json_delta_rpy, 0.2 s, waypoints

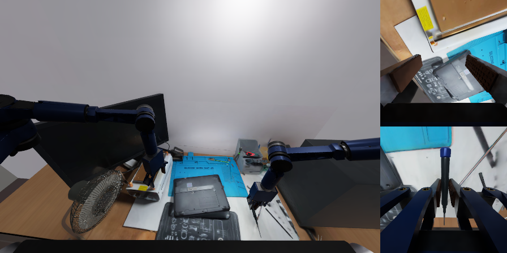R 293 -322 53, 0 0 -100, -9 -100 0, 13. L 364 149 171, 0 0 -100, 88 -47 0, 74. Base. Camera 17 -2 730, 82 0 -57, 0 -100 1

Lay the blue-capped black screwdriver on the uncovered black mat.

{"right": {"position": {"x": 1.6, "y": 0.5, "z": 3.4}, "rotation": {"roll": 0.1, "pitch": -0.2, "yaw": 0.0}, "grip": 0.00}, "left": {"position": {"x": -0.1, "y": -0.1, "z": 0.0}, "rotation": {"roll": 0.0, "pitch": 0.0, "yaw": -0.1}, "grip": 1.00}, "base": {"forward": -0.1, "left": 0.0, "turn_left": 0.0}}
